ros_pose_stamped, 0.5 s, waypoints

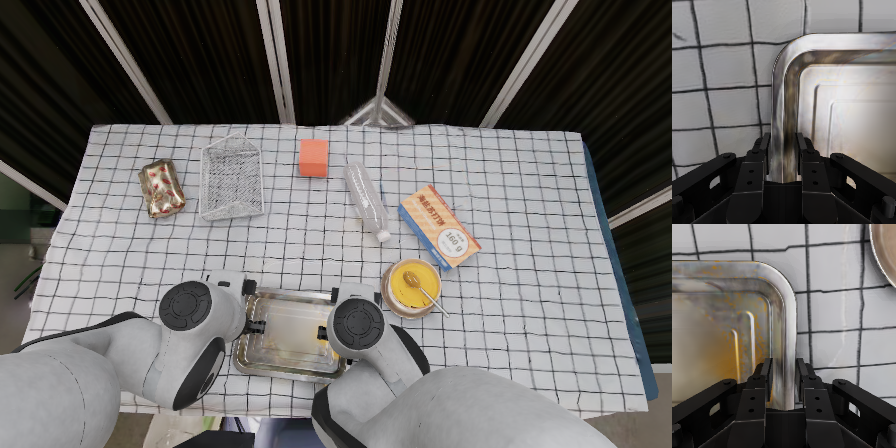R 304 -59 27, 1 0 -100, -9 -100 0, 20. L 320 176 26, 1 0 -100, -8 -100 0, 21. Camera 246 -22 855, 37 0 -93, 3 -100 1
right_pose: {position: {x: 0.3040, y: -0.0590, z: 0.0272}, orientation: {x: 0.999, y: -0.043, z: 0.005, w: 0.002}}
right_gripper: {position: 0.0203}
left_pose: {position: {x: 0.3205, y: 0.1764, z: 0.0262}, orientation: {x: 0.999, y: -0.041, z: 0.004, w: 0.001}}
left_gripper: {position: 0.0207}

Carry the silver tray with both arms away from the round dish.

right_pose: {position: {x: 0.3248, y: -0.0193, z: 0.0756}, orientation: {x: 0.999, y: -0.039, z: -0.001, w: 0.001}}
right_gripper: {position: 0.0000}
left_pose: {position: {x: 0.3378, y: 0.2161, z: 0.0745}, orientation: {x: 0.999, y: -0.041, z: 0.002, w: 0.002}}
left_gripper: {position: 0.0000}
